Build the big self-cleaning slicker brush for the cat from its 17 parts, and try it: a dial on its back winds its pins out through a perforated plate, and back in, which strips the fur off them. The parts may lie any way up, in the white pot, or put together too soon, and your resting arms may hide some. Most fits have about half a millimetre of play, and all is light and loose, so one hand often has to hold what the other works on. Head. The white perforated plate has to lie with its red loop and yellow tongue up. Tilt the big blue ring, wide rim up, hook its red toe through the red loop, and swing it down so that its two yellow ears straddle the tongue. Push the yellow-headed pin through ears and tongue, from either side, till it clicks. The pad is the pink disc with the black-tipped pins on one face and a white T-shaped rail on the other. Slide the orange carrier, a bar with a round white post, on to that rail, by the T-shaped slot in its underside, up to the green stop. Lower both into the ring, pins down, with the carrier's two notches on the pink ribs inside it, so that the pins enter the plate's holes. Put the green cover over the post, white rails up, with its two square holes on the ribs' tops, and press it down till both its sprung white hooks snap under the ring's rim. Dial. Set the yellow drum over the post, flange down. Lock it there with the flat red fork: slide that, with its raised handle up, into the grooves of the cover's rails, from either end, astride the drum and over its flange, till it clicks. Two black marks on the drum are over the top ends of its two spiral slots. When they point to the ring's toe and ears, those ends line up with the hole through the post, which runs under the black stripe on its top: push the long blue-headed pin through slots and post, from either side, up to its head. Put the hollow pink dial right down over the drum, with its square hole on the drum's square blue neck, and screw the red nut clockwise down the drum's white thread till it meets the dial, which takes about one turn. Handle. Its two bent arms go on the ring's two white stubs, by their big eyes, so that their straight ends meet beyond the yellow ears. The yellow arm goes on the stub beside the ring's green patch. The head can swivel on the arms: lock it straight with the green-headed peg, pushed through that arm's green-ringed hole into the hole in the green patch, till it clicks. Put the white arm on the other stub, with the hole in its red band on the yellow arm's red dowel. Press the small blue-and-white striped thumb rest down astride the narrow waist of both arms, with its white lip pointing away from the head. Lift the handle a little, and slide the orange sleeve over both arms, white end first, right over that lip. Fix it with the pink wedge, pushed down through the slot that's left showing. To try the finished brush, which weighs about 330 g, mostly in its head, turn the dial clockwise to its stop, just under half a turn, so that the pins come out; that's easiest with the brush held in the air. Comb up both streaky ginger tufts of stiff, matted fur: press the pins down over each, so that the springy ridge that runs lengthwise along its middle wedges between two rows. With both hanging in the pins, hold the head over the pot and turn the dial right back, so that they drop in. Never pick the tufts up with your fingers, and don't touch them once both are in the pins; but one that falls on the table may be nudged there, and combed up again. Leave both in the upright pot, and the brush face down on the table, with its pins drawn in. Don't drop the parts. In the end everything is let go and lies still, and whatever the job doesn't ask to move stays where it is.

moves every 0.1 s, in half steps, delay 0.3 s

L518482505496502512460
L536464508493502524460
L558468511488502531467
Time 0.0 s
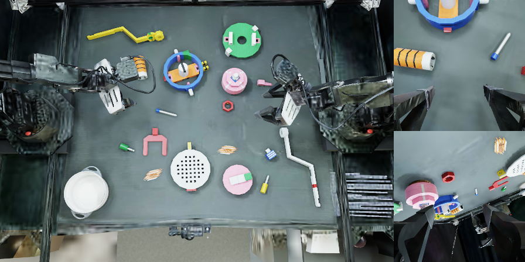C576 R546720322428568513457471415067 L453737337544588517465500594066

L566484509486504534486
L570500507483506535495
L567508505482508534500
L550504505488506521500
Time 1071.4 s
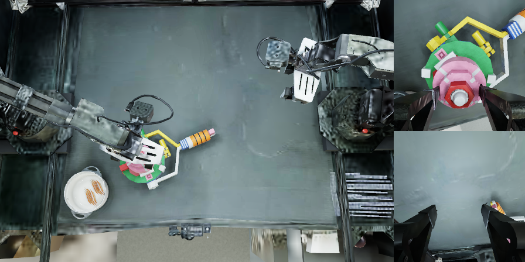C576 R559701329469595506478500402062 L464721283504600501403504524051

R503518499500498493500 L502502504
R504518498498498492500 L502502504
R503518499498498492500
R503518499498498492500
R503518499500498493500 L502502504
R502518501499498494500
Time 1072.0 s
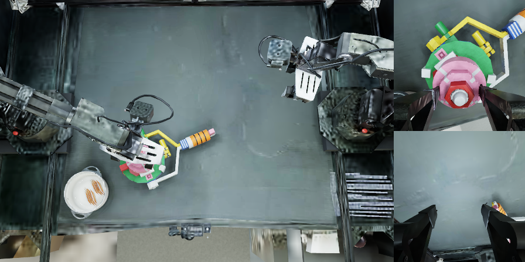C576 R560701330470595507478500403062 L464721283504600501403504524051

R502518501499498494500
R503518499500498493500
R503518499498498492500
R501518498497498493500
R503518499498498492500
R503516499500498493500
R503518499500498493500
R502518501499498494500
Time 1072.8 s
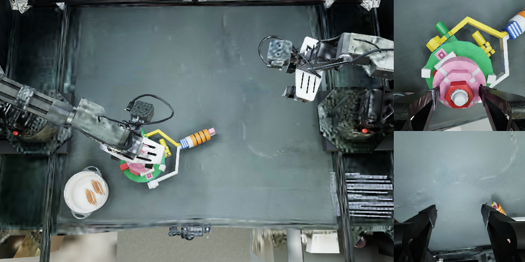C576 R560701330470595507478500403062 L464722283504600501403503524051

R501518498497498493500
R501518498497500493500
R502516501500500493500
R502516501500498493500
R503518499497498493500
R501518498497498493500
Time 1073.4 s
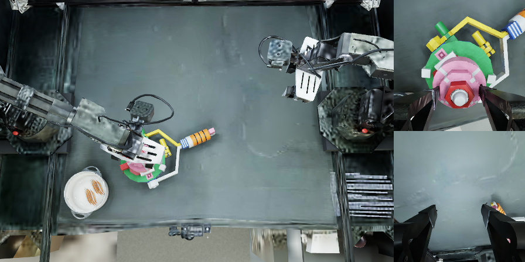C576 R560701330470595507478500403062 L464722283504600501403503524051

R501516498499498494500
R502518501500498493500
R502518501500498493500
R500518500500498493500 L500502500
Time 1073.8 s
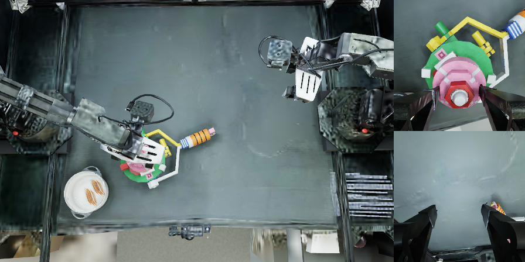C576 R560701330470595506478500403062 L464722284504600501403503524051

R500516500499500494500 L499510502
R501518498497500493500 L498514499502500501490
R501518498497498493500 L497516501
R501518498498498492500 L493518503
R500516500500498493500 L492518502503500502490
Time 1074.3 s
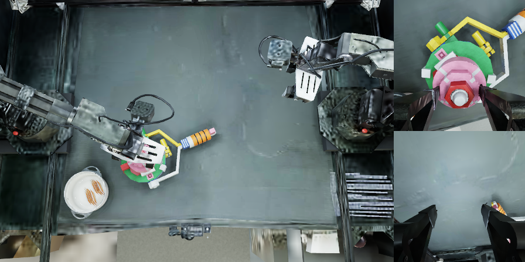C576 R560701330470595507478500403062 L465722283504600501403504524051

R502518501500498493500 L491520503
R501518498497500493500 L491520503
R500518500497500493500 L489516502
R500518500499498494500 L487516501
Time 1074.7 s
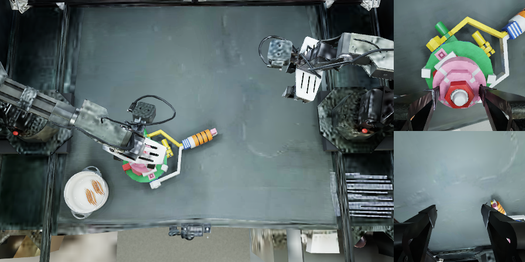C576 R560701330470595507478500403062 L466724284505600502403504524051

R501518498500498493500 L487518501
R503518499498498492500 L487520501
R501518498498498492500 L488520499
R500516500499498494500 L488520499
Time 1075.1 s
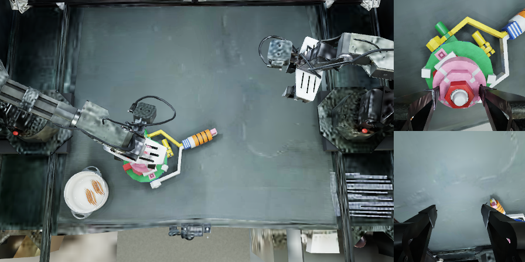C576 R560701330470595507478500403062 L466725284505600502403504524051

R500518500499498494500 L488520499
R501518498497498493500 L487520501
R501518498498498492500 L489520502
R502516501500498493500 L487522501
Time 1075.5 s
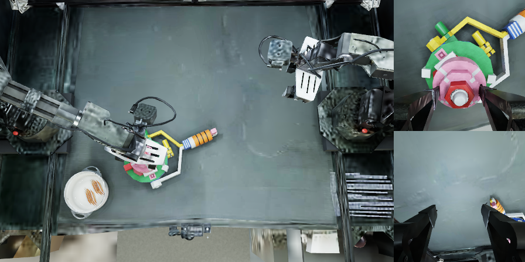C576 R560701330470595507477500403062 L466727284505600502403504524051

R502518501500498493500 L486522500
R501518498497498493500 L484524501
R501518498497498493500 L500500500500500500490
R500518500500498493500
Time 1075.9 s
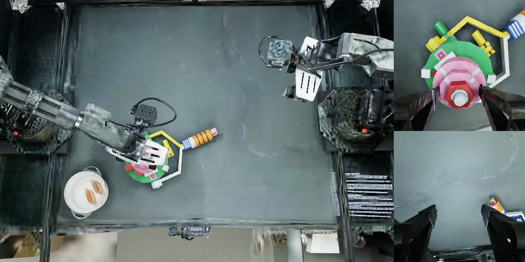C576 R560701330470595507478500403062 L466729284505600502403505524051

R502518501500498493500
R500518500500498493500
R501518498497498493500 L497504501
R501518498497498493500 L496504499
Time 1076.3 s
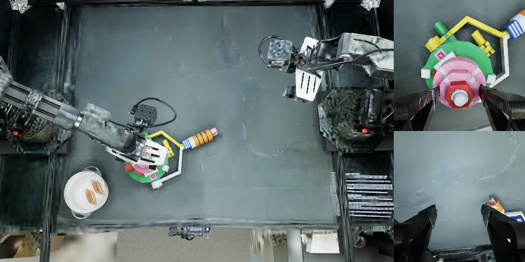C576 R560701330470595507478500403062 L466729284506600502403505524051

R501518498497498493500 L497502501500500500517
R500516500500498493500 L498502499500500500517
R502518501500498493500 L496502499500500500515
R503518499500498493500
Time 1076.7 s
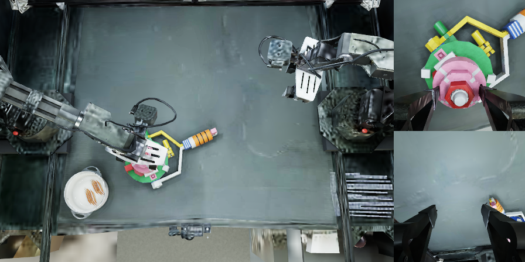C576 R560701330470595506478499403062 L466729284505600502403505524052

R503516499497500493500 L496504499
R501518498497498493500
R501518498498498492500 L496502499
R500518500500498493500
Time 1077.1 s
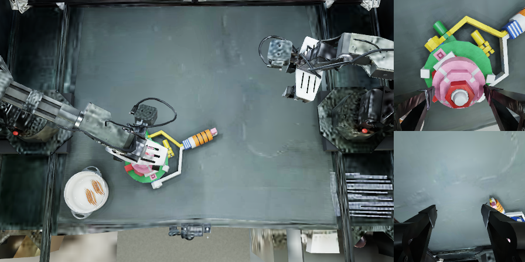C576 R560701330470595507478500403062 L466729284506600501403505524066

R502518501500498493500 L496502499
R501518498499498494500 L498492499
R501518498497500493500 L499482497
R501518498497500493500 L501466498
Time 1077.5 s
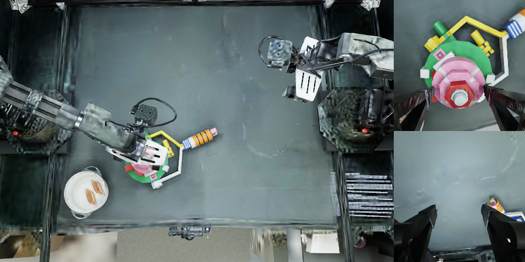C576 R560701330470595507478500403062 L466729284506600501403505524066

R501516498497498493500 L502454497
R503518499498498492500 L501434498
R500516500500498493500 L500420500
R502518501500498493500 L479418520498494499500
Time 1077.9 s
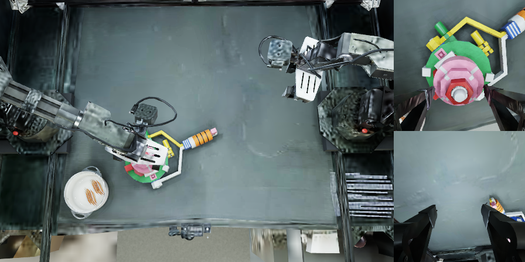C576 R560701330470595507478500403062 L466725284505600502403504524066

R500518500499498494500 L461424539498488499500
R501518498497500493500 L448440554500482500500
R500516500499498494500 L441460564500480500500
R503518499498498492500 L444478556501482503500
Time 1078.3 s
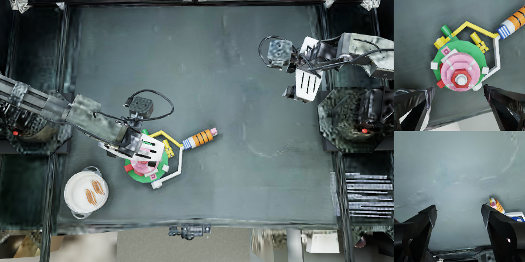C576 R560701330470595507478500403062 L464712286506600502403505522066

R503516499500498493500 L441484557501480503500
R503518499498498492500 L441486554501480503500
R500516500499500494500 L446486553501482503500
R501518498497498493500 L461494536501488503500
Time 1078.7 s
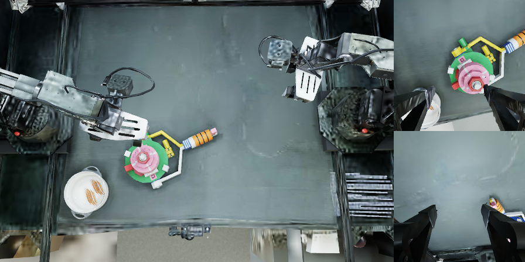C576 R560701330470595507478500403062 L456705296506600502401506512066

R500518500499498494500 L465498529501490506500
R500518500499498494500 L467500526501490506500
R502518501500498493500 L470500526499492504500
R503518499498498492500 L473500525501492503500
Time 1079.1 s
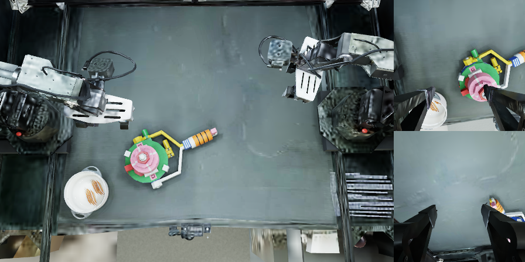C576 R560701330470595507478500403062 L449702302507600502400507504066

R503518499498498492500 L476502520501494503500
R501518498498498492500 L479504517501494506500
R500518500499500494500 L482506512501496506500
R501518498497498493500 L484506513
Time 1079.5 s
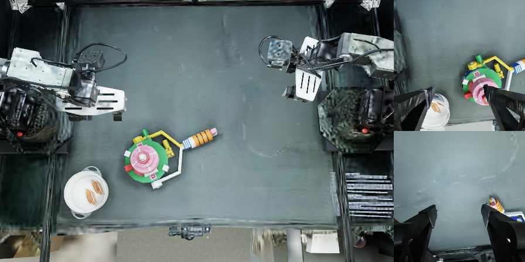C576 R560701330470595507478500403062 L445700306507600502400507499066

R500518500497500493500 L484506513
R502518501498500492500 L484508513501498506500
R502518501500498493500 L486508510
R502518501500498493500 L487510508
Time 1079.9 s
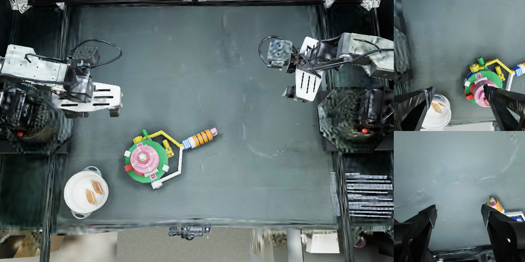C576 R560701330470595506478500403062 L444699308507600503400507497066

R500516500499498494500 L489510505
R503518499497500493500 L492510504
R500516500499498494500 L492510504
R503518499500498493500 L493510503
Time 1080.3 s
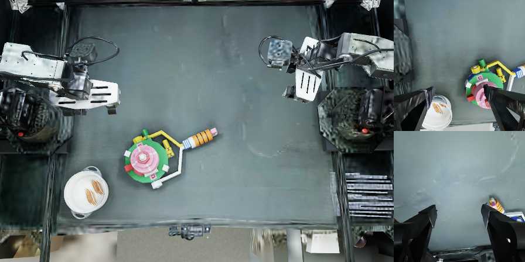C576 R560701330470595507478500403062 L443699309507600503400507496066

R502518501500498493500 L493510503
R501518498497498493500 L493510503
R501518498497500493500 L493510503
R500516500499500494500 L493510503
R502518501500498493500 L493510503
R503518499498498492500 L493510503
R500516500499498494500 L493510503
R503516499497498493500 L493510503
R500518500500498493500 L496510502
R502518501500500493500 L493510503
R500516500500498493500 L493510503
R500516500497498493500 L496508502
R501518498497498493500 L496508502
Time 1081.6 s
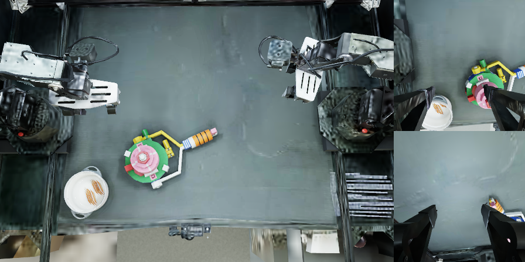C576 R560701330470595507478500403062 L442699309506600503400506496066

R501516498499498494500 L496508502
R500516500500498493500 L496508502
R502518501500498493500 L496508502
R500516500499498494500 L496508502
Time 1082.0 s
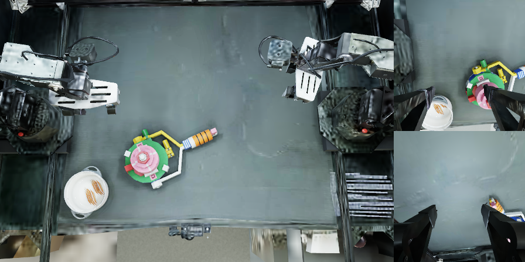C576 R560701330470595506478500403062 L442699309506600503400506496066

R500516500497498493500 L496508502
R501516498497500493500 L496508502
R501518498497498493500 L496508502
R500518500500498493500 L496508502
R502518501500500493500 L496508502
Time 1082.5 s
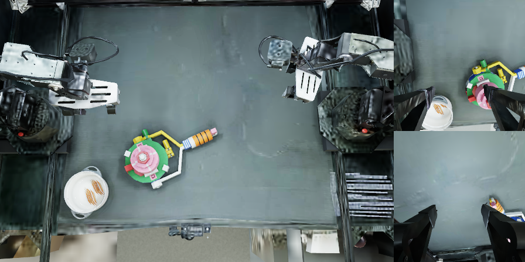C576 R560701330470595506478500402062 L442699309506600503400506496066

R500518500500498493500 L496508502
R501518498497498493500 L496508502
R499516497497498493500 L496508502
R501518498497498493500 L496508502
R500518500500498493500 L496508502
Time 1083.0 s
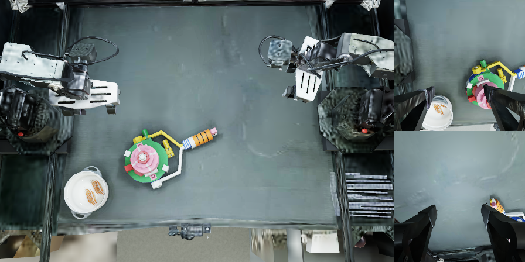C576 R560701330470595507477500403062 L442699309506600503400506496066

R500516500500498493500 L496508502
R501518498500498493500 L496508502
R501518498497498493500 L496508502
R501518498497498493500 L496508502
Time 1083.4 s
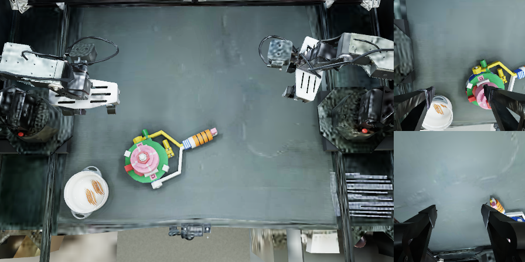C576 R560701330470595507477500403062 L442699309506600503400506496066

done
